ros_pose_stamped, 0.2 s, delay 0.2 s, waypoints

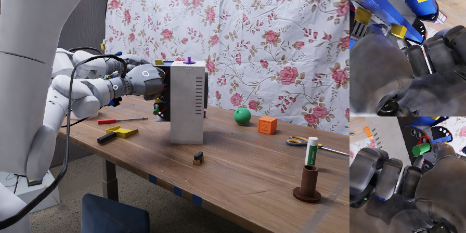R 447 30 208, 75 39 -54, -60 75 -29, 26, tips -57 -150 229, -54 -182 228, -25 -142 131, -7 -151 124, 12 -154 121. L 517 72 221, 58 -60 -56, 72 69 0, 25, tips -53 148 226, -53 180 226, -20 145 129, -1 149 123, 18 154 119. Camera -250 -674 394, 72 63 -28, 66 -75 0
right_pose: {position: {x: 0.4471, y: 0.0298, z: 0.2084}, orientation: {x: -0.355, y: 0.802, z: 0.032, w: 0.479}}
right_gripper: {position: 0.0255}
right_thumb: {thumb_x: -0.0567, thumb_y: -0.1505, thumb_z: 0.2290}
right_index: {index_x: -0.0542, index_y: -0.1822, index_z: 0.2282}
right_middle: {middle_x: -0.0255, middle_y: -0.1423, middle_z: 0.1308}
right_ring: {ring_x: -0.0070, ring_y: -0.1506, ring_z: 0.1237}
right_little: {little_x: 0.0123, little_y: -0.1544, little_z: 0.1208}
left_pose: {position: {x: 0.5173, y: 0.0718, z: 0.2211}, orientation: {x: 0.346, y: 0.812, z: -0.183, w: 0.433}}
left_gripper: {position: 0.0247}
left_thumb: {thumb_x: -0.0528, thumb_y: 0.1476, thumb_z: 0.2261}
left_index: {index_x: -0.0526, index_y: 0.1804, index_z: 0.2261}
left_middle: {middle_x: -0.0203, middle_y: 0.1454, middle_z: 0.1290}
left_ring: {ring_x: -0.0010, ring_y: 0.1487, ring_z: 0.1235}
left_little: {little_x: 0.0180, little_y: 0.1536, little_z: 0.1187}

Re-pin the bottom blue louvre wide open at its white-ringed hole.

right_pose: {position: {x: 0.4171, y: 0.0034, z: 0.1984}, orientation: {x: -0.324, y: 0.775, z: 0.075, w: 0.537}}
right_gripper: {position: 0.0282}
right_thumb: {thumb_x: -0.0562, thumb_y: -0.1513, thumb_z: 0.2288}
right_index: {index_x: -0.0539, index_y: -0.1815, index_z: 0.2280}
right_middle: {middle_x: -0.0255, middle_y: -0.1424, middle_z: 0.1307}
left_pose: {position: {x: 0.5109, y: 0.0821, z: 0.2191}, orientation: {x: 0.344, y: 0.815, z: -0.179, w: 0.431}}
left_gripper: {position: 0.0264}
left_thumb: {thumb_x: -0.0524, thumb_y: 0.1485, thumb_z: 0.2257}
left_index: {index_x: -0.0523, index_y: 0.1795, index_z: 0.2258}
